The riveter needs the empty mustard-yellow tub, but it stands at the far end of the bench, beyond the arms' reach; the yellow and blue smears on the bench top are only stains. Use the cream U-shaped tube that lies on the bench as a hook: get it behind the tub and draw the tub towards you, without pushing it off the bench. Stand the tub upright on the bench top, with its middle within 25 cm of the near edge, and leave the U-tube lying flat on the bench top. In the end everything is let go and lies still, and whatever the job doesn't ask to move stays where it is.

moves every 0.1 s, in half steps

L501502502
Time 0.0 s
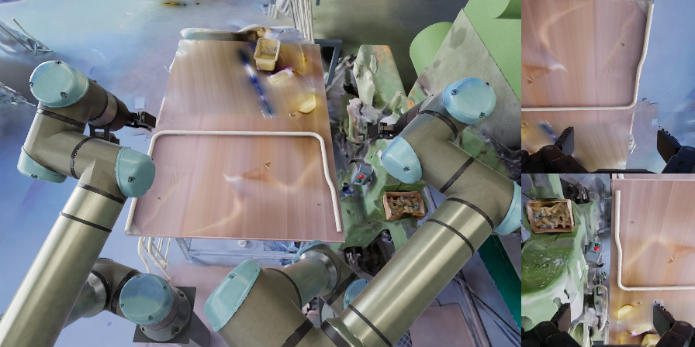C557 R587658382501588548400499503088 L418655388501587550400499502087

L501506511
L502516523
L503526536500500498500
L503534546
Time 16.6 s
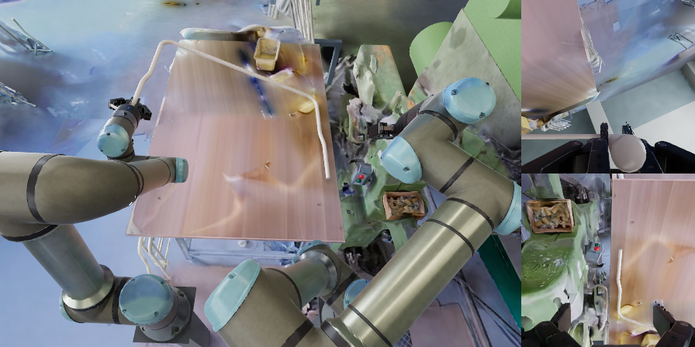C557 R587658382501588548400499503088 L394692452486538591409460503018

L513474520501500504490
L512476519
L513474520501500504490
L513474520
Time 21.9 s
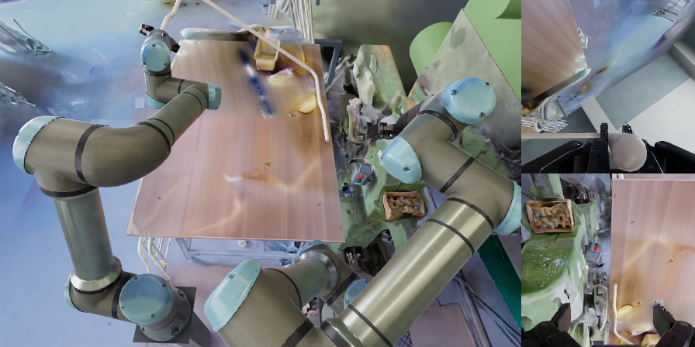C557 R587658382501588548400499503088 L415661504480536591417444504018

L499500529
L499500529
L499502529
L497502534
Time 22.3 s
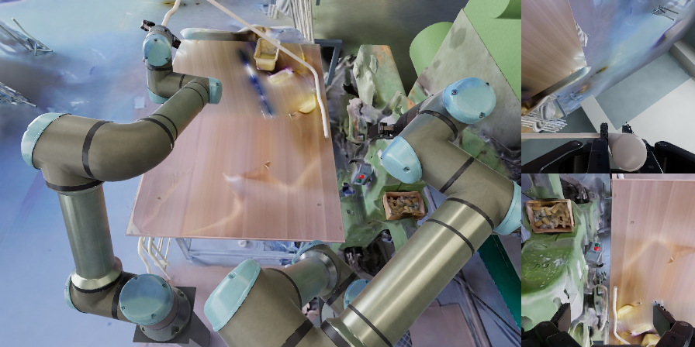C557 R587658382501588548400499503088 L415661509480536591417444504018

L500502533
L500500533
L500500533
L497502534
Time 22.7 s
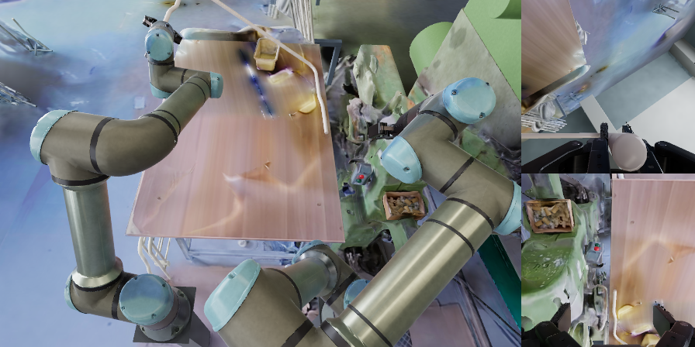C557 R587658382501588548400499503088 L415660515480536591417444504018

L497502528
L497502528
L499500529
L499502535
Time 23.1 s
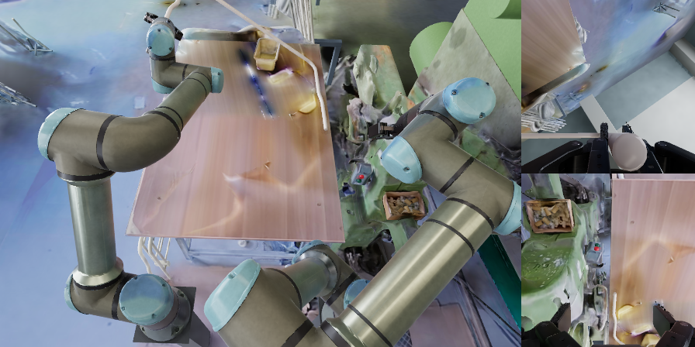C557 R587658382501588548400499503088 L415660520480536591417444504018

L500502533
L498502532
L498500532
L497502534
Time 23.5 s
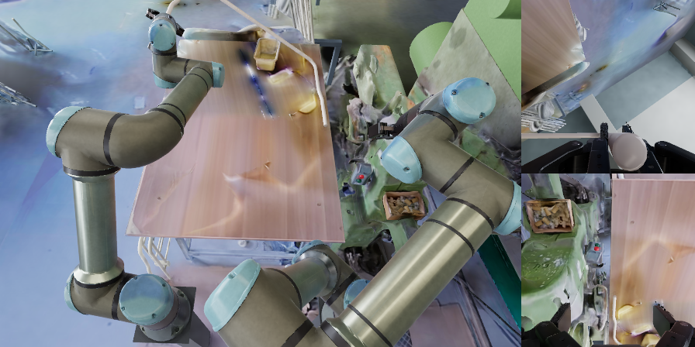C557 R587658382501588548400499503088 L416660526480536591417444504018

L499502529
L499502529
L499502529
L497502534
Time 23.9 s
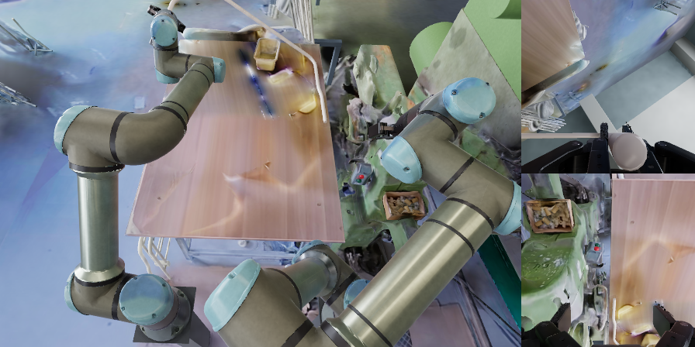C557 R587658382501588548400499503088 L416660532480536591417444504018

L497502534
L497502534
L498502532
L498502532
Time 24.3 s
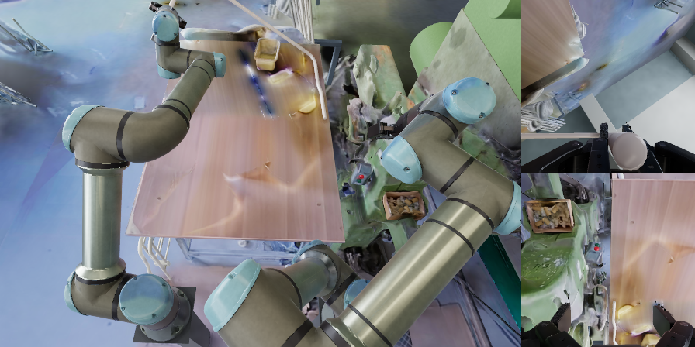C557 R587658382501588548400499503088 L416660538480536591417444504018

L499502529
L497502526
L498502524502502500490
L498502524
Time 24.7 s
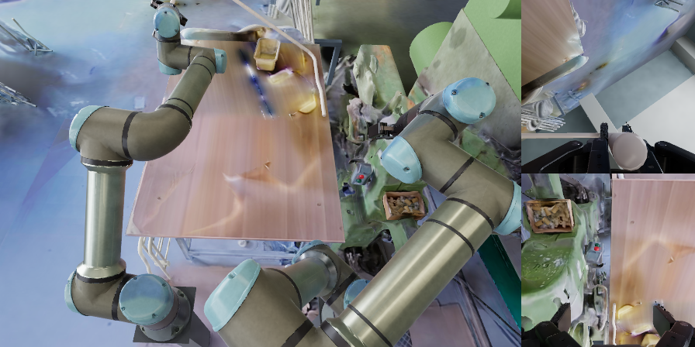C557 R587658382501588548400499503088 L416660542480535591417444504018

L498502522
L497500520
L497502520
L497502518
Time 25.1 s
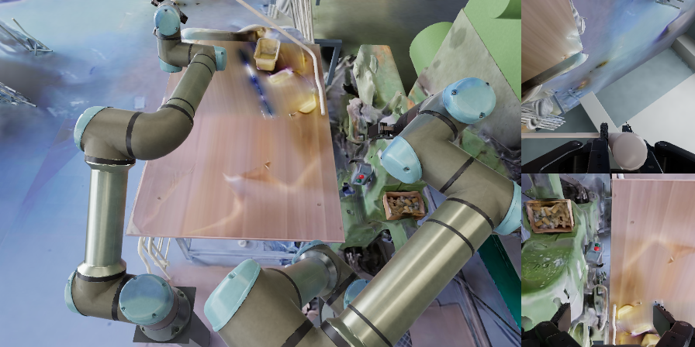C557 R587658382501588548400499503088 L417660546481535592417444504018

L498502516
L497502514
L497502512
L497502512
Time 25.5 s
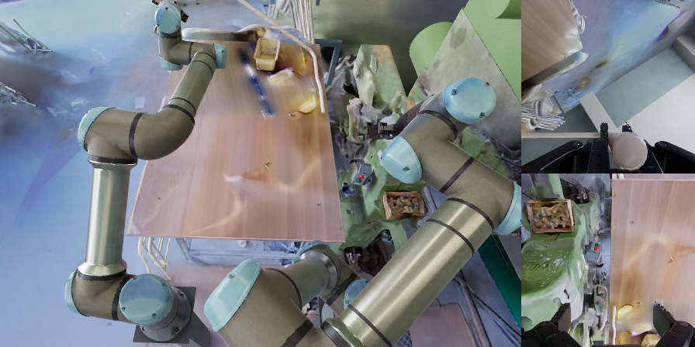C557 R587658382501588548400499503088 L417660548481535592417444504018

L498502510
L498502510
L496504507
L496504507
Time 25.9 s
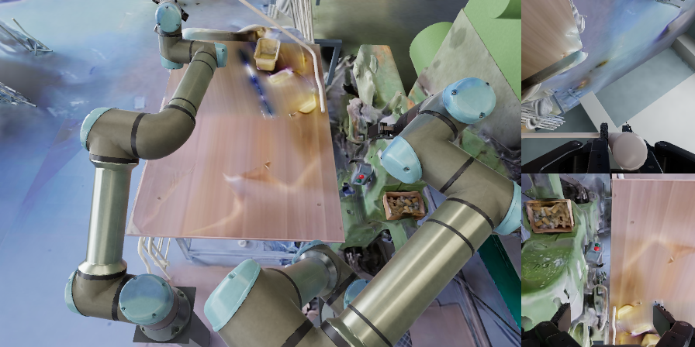C557 R587658382501588548400499503088 L417660550481535592417444504018

L496504507
L496502507
L497502505
L497502505
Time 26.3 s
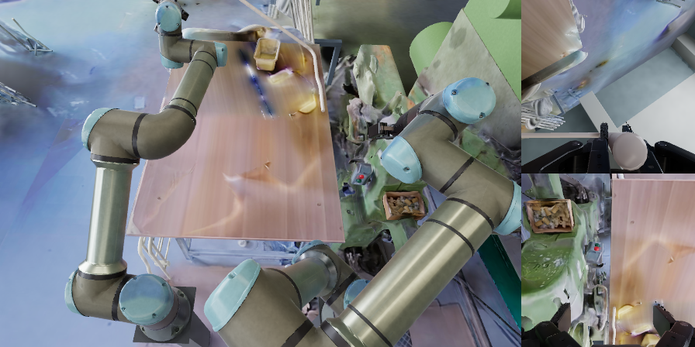C557 R587658382501588548400499503088 L417660551481535592417444504018

L499502506
L498502508
L496502507
L496502507
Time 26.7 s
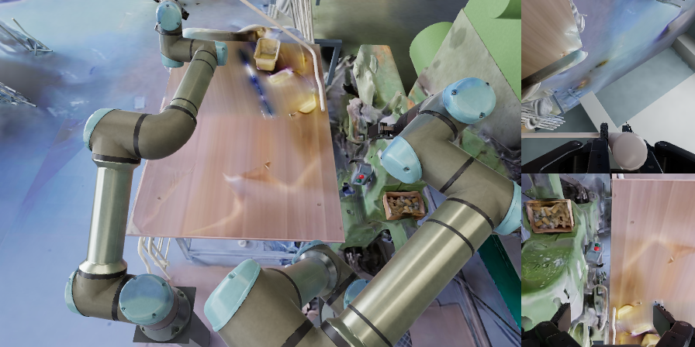C557 R587658382501588548400499503088 L417660552481535592417444504018

L497502505
L497502505
L497504505
L497504503
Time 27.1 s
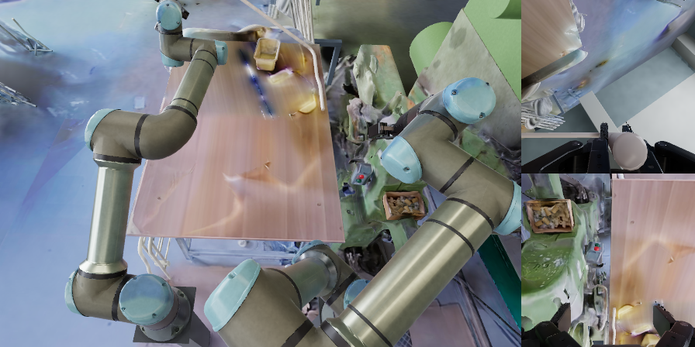C557 R587658382501588548400499503088 L417660553481535592417444504018

L498504501
hold
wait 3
L492512500
L485522500499498498490
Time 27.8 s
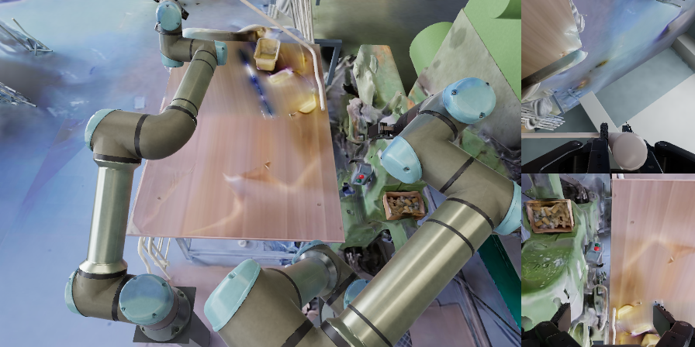C557 R587658382501588548400499503088 L416661553481535592417444504018

L481530501499498496490
L485524502
L485524500499500496490
L485526500499500496490
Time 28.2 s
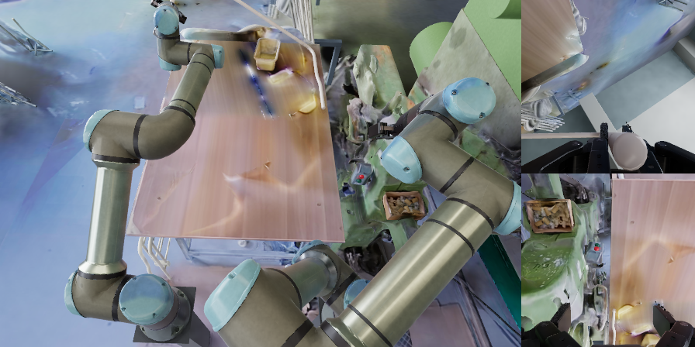C557 R587658382501588548400499503088 L413666553481536591416446504018

L484530500498500493490
L483528502
L483528502500500494490
L483530502
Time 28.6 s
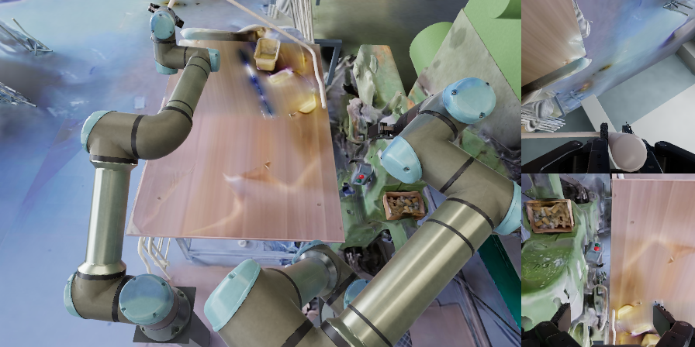C557 R587658382501588548400499503088 L410671553482537591414449504018

L484530500500500494490
L489520501
L487520501
L487522501499500496490
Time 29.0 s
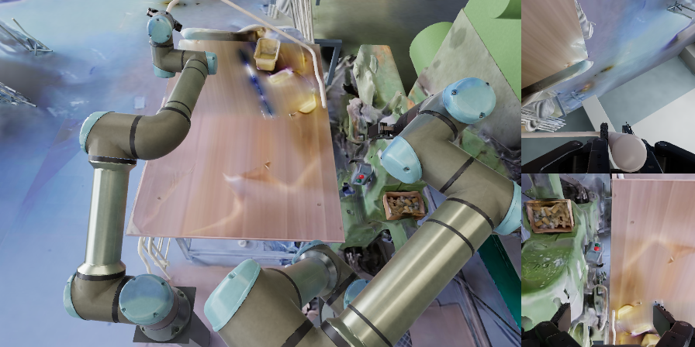C557 R587658382501588548400499503088 L408675553483538591413451504018

L484528500
L483530502500498494490
L483528502
L483530502500500494490
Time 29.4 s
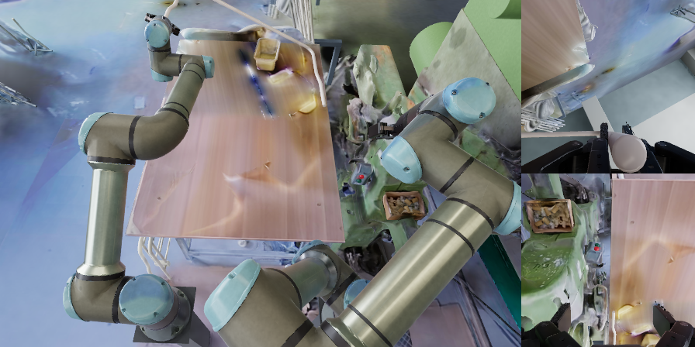C557 R587658382501588548400499503088 L405680553483539591411454503018

L484528500
L484528500498500493490
L485528500
L483530502500498494490
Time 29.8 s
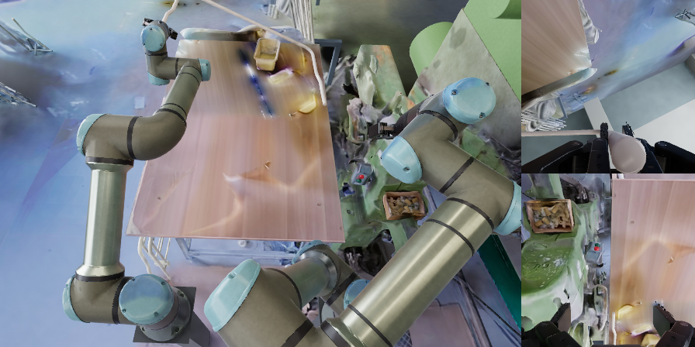C557 R587658382501588548400499503088 L402685553485540590410457504018

L485530502499500496490
L484530500500500494490
L485530500499500496490
L484530500500498494490
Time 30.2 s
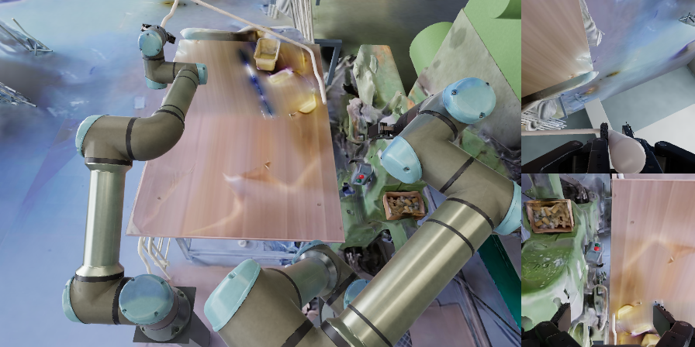C557 R587658382501588548400499503088 L399691554486541590409460504018

L485530502
L484528500500500494490
L485530500499500496490
L485530500498500493490
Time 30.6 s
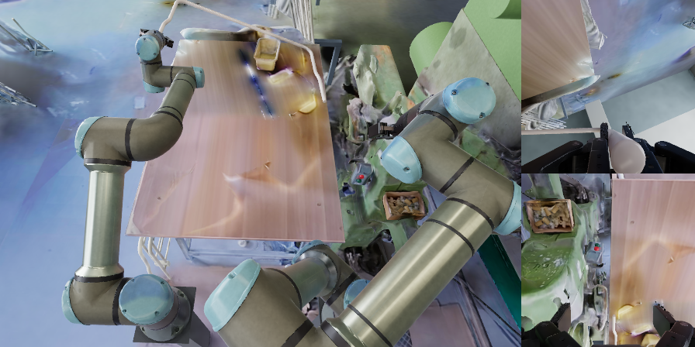C557 R587658382501588548400499503088 L396696554487542590407463503018

L485530500
L485530500498500493490
L485528500
L485532502498498493490
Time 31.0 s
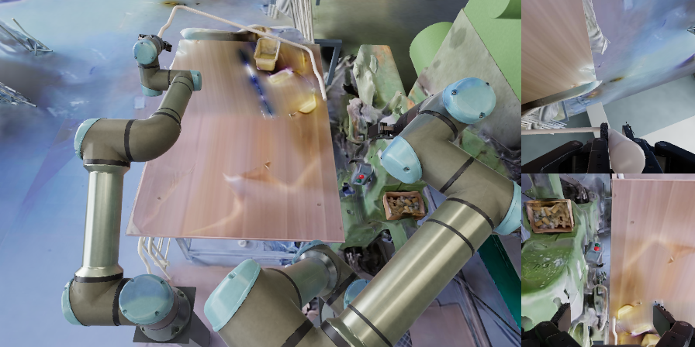C557 R587658382501588548400499503088 L393702554488543589406466504018

L487528503
L487528503500500494490
L487528501499500496490
L485530500500500494490
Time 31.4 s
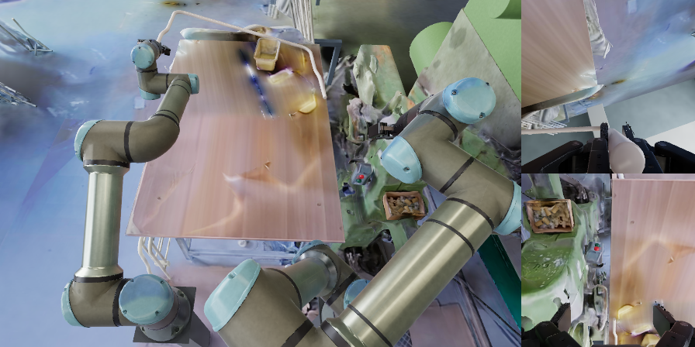C557 R587658382501588548400499503088 L391707554489545589405469504018

L487528501499498496490
L485530500500500494490
L487528501498500493490
L485528500498500493490
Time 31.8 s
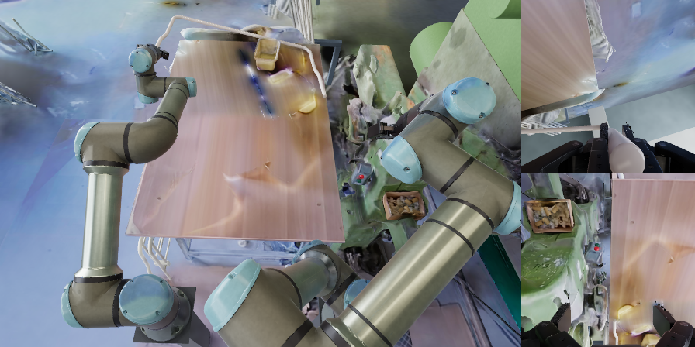C557 R587658382501588548400499503088 L389713554490546588404473504018

L487528501497498495490
L487528501499498496490
L487528503499498496490
L487528503500500494490
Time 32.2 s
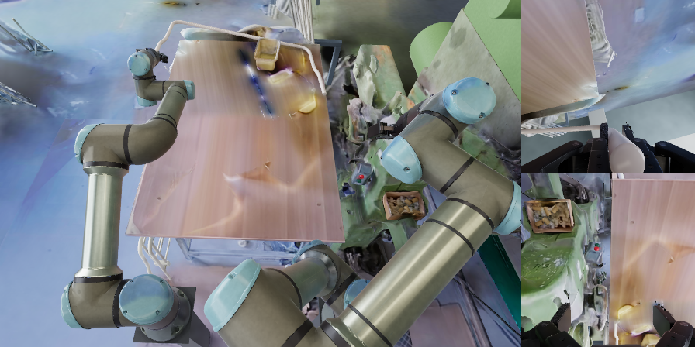C557 R587658382501588548400499503088 L387717554491547588403475503018

L487528501498500493490
L488530499498500493490
L489530501498500493490
L489530501498500493490
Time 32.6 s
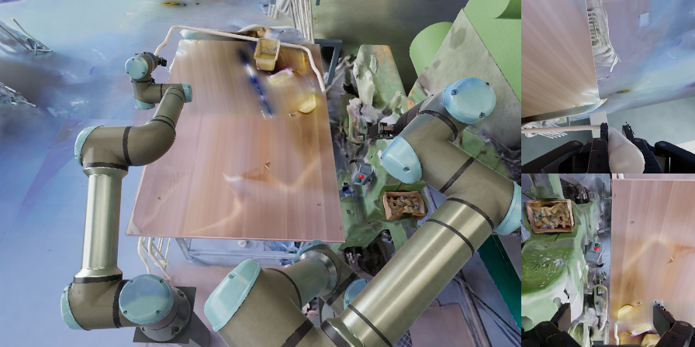C557 R587658382501588548400499503088 L384724554493549587402480503018

L489530501498500493490
L489530501497498495490
L489530501497498495490
L489530501496498493490
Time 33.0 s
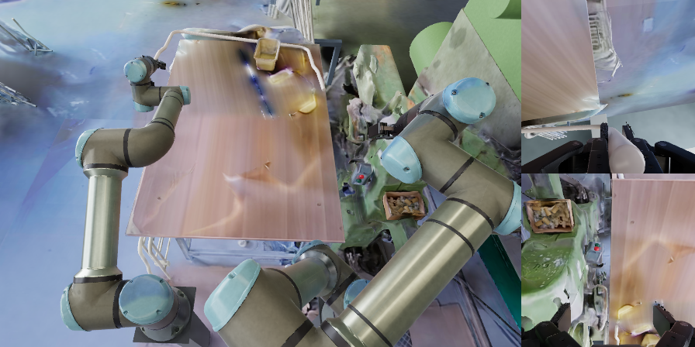C557 R587658382501588548400499503088 L383729554494551586401484503018

L490532499496500493490
L490532499496500493490
L492532500496500493490
L492532500496500493490
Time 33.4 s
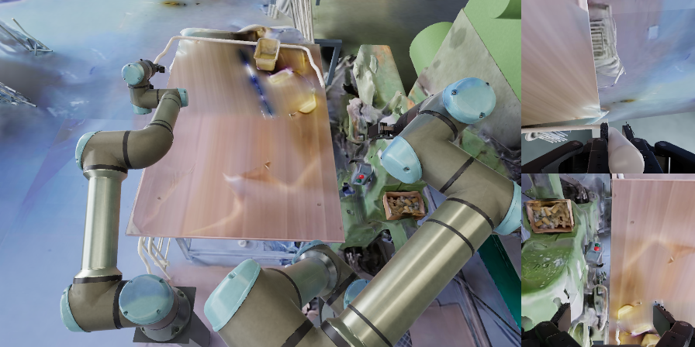C557 R587658382501588548400499503088 L381735554496553585401488503018

L492532500496500493490
L492530500496500493490
L491530496496500493490
L492530492495500495490
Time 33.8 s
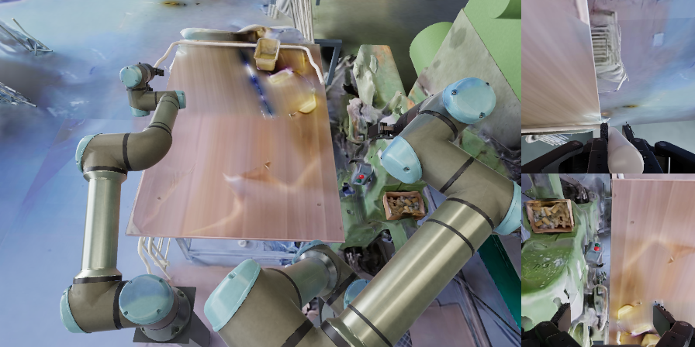C557 R587658382501588548400499503088 L380740554498555583400492503018

L493530488495500495490
L493530488495498495490
L493534486494498492490
L493534486493500494490
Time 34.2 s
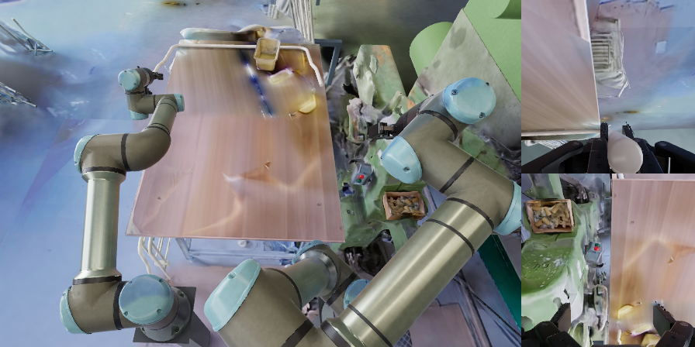C557 R587658382501588548400499503088 L378746551500558582400497503018

L493534486493500494490
L493530488495500495490
L494522482
L496516474
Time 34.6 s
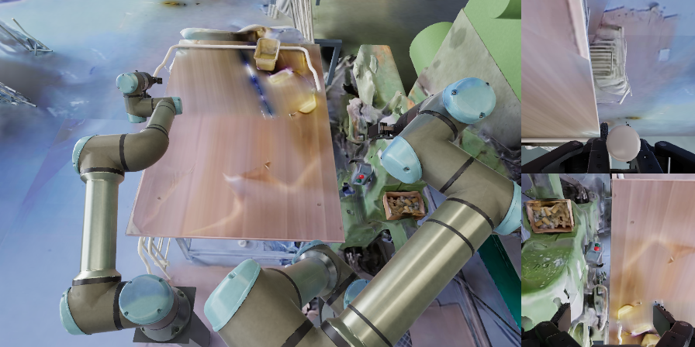C557 R587658382501588548400499503088 L377751549502560580400500503018

L498512468
L497502470498500500490
L495502470
L495502470
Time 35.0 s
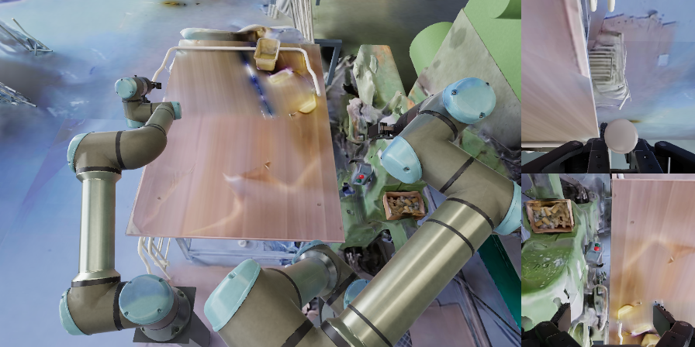C557 R587658382501588548400499503088 L377753544502561579400500503018

L496504468
L497504470
L497504470498500500490
L499502471
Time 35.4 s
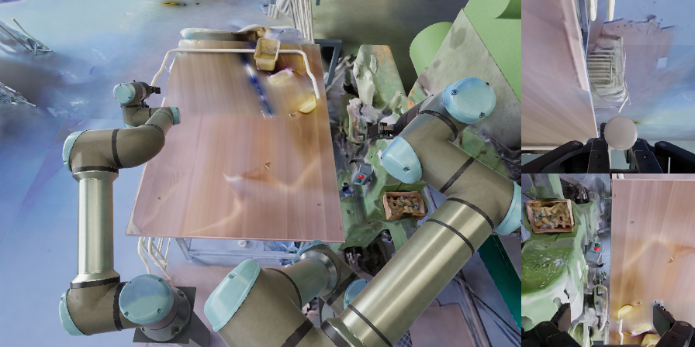C557 R587658382501588548400499503088 L376755537502562579400500502018

L498502468
L498502468
L498502468
L498500468498500500490
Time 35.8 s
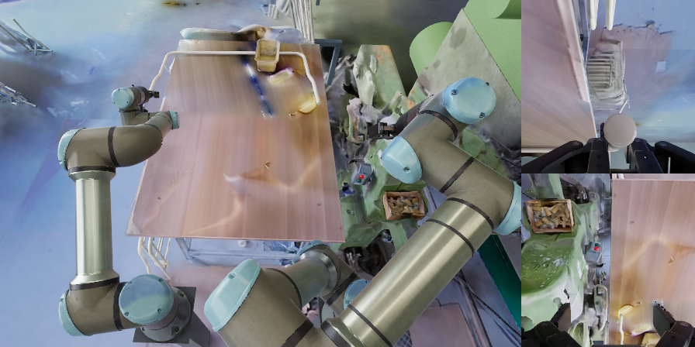C557 R587658382501588548400499503088 L375756531502562578400500502018

L498500468
L497500470
L499502471
L500500469
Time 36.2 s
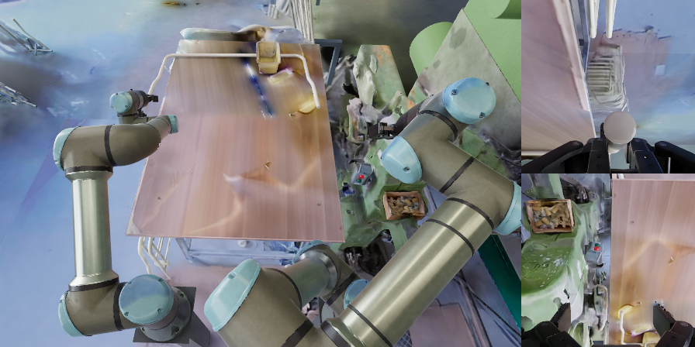C557 R587658382501588548400499503088 L375757526502563578400500502018

L498498468
L498498468498500500490
L498498468
L498498467
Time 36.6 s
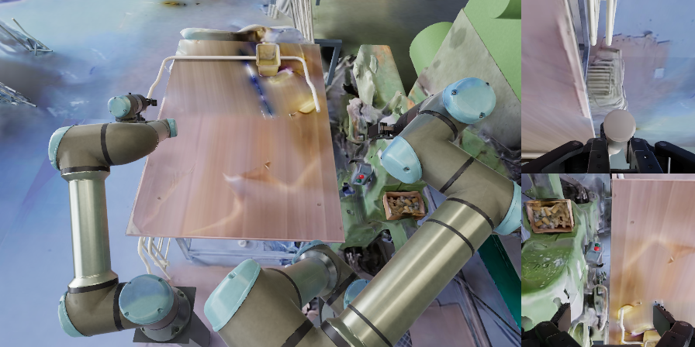C557 R587658382501588548400499503088 L374758520502564577400500502018

L498500467
L500498469
L499498471
L500496469498500500490
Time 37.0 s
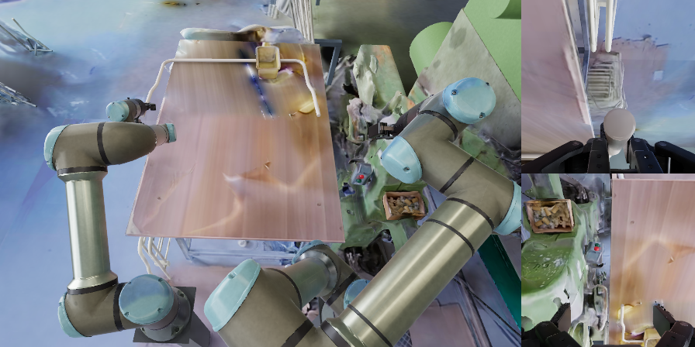C557 R587658382501588548400499503088 L374758515502564577400500502018

L498496468
L498496467
L498498468
L500496469
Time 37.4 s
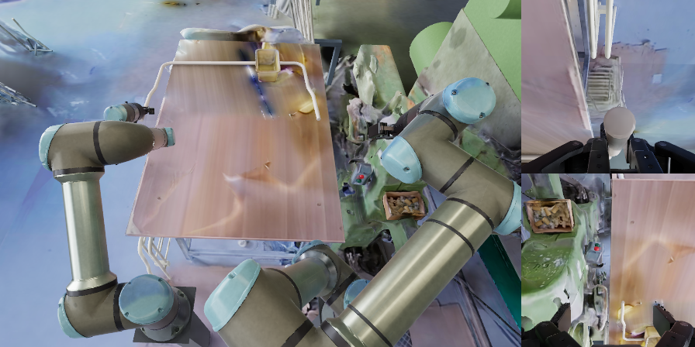C557 R587658382501588548400499503088 L374759508502564576400501502018

L500496469
L500496469500500502490
L498496468
L498496468
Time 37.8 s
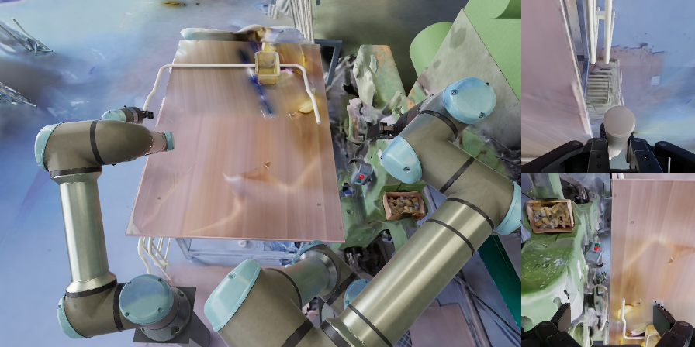C557 R587658382501588548400499503088 L373759502501565576400500501018

L500496469498500500490
L500496469
L500496469
L498498467
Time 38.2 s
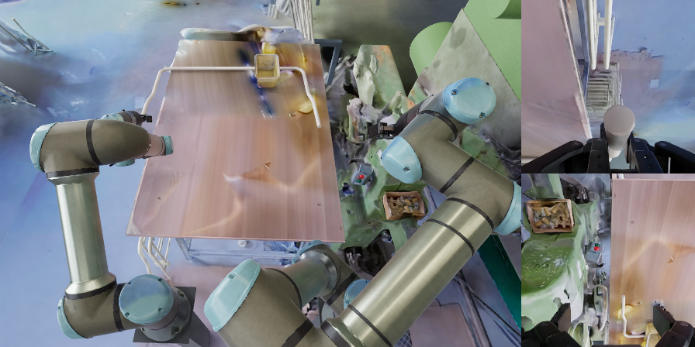C557 R587658382501588548400499503088 L373759496501566575400500501018

L498496467
L500496469
L500496469500498500490
L500496469
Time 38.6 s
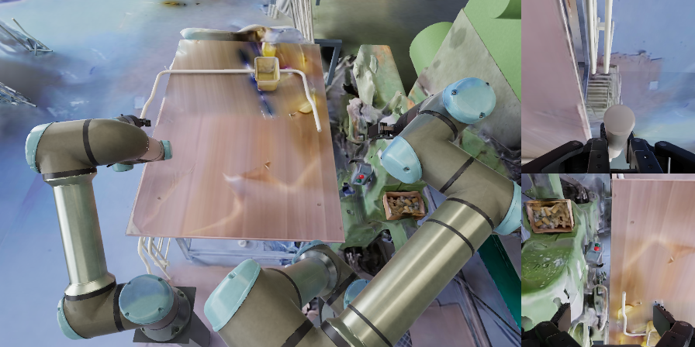C557 R587658382501588548400499503088 L373759490501566575400500501018

L498498468
L500498469
L498498468
L498496467498500500490
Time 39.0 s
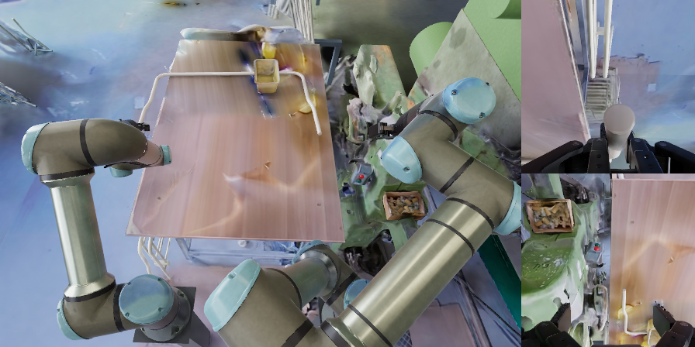C557 R587658382501588548400499503088 L372760484500566575400500500018

L498496468
L500496469
L500498469
L500498469
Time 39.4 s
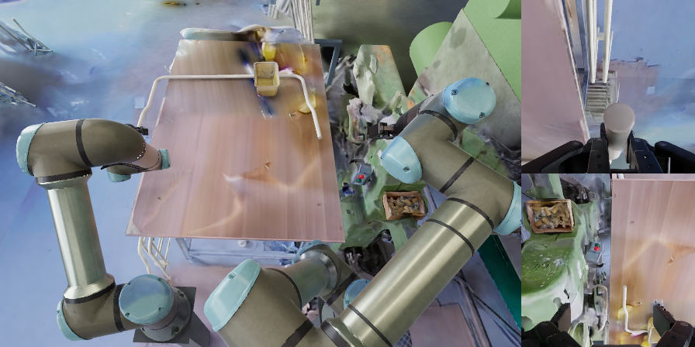C557 R587658382501588548400499503088 L372760479500567575400500500018

L498498468
L498498468498500500490
L498496467
L500496467
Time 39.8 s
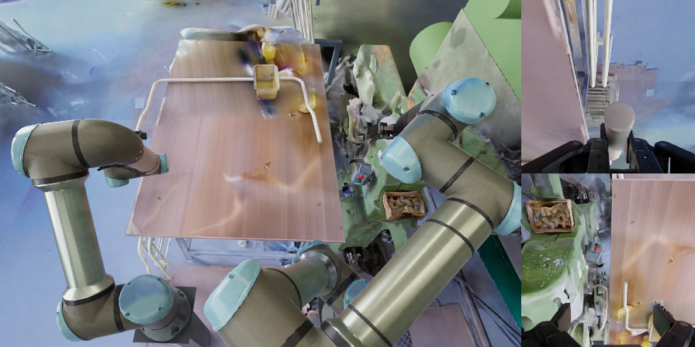C557 R587658382501588548400499503088 L372760472500567574400500500018

L500498467
L500498469
L500498469
L500498469500498500490
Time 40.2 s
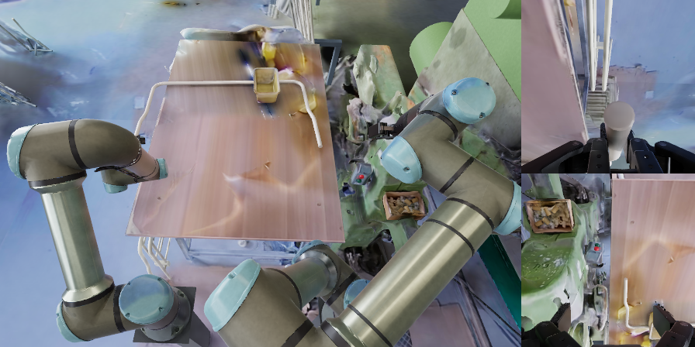C557 R587658382501588548400499503088 L371760466500567574400500500018

L500498469
L498498468
L498498468
L498496468498500500490
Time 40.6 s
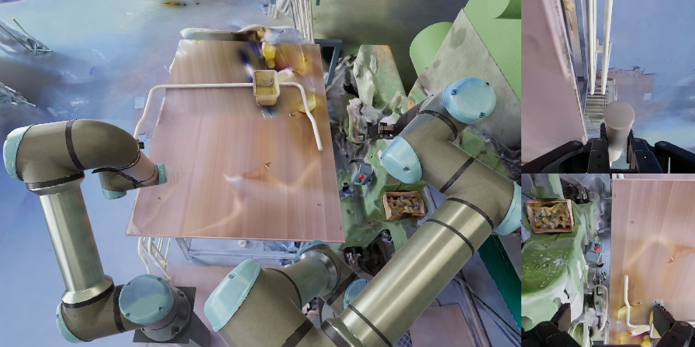C557 R587658382501588548400499503088 L371761460499568574400500499018

L500496469
L500498469
L498500467
L498498468
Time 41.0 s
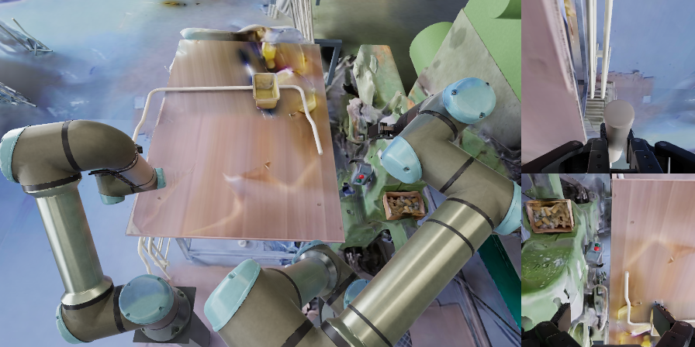C557 R587658382501588548400499503088 L371761454499568573400501498018

L500498469
L500498469500500502490
L500498467
L498498467
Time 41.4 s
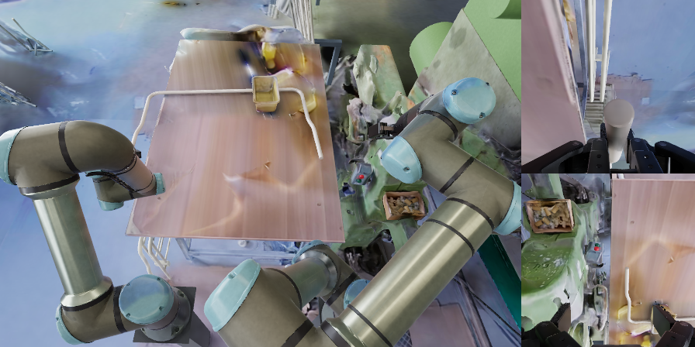C557 R587658382501588548400499503088 L370761448499569573400500498018

L498498468
L500498469498500500490
L500496469
L500498469
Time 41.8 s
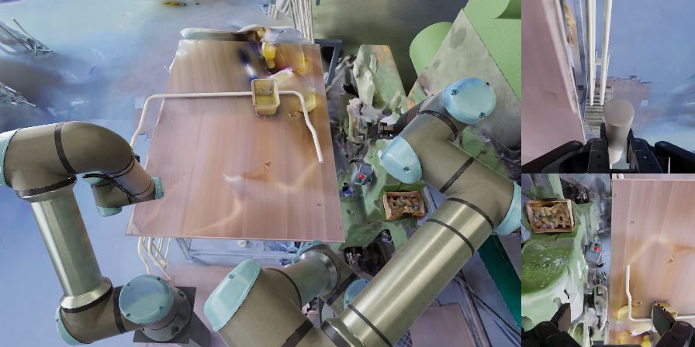C557 R587658382501588548400499503088 L370761443498569572400500498018

L498500468
L500498469
L498498467
L500496467
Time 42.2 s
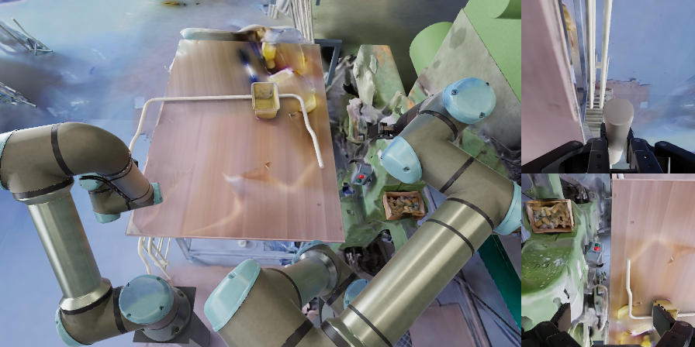C557 R587658382501588548400499503088 L370761437498570572400500498018

L498498468
L500496469
L500498469
L500496469
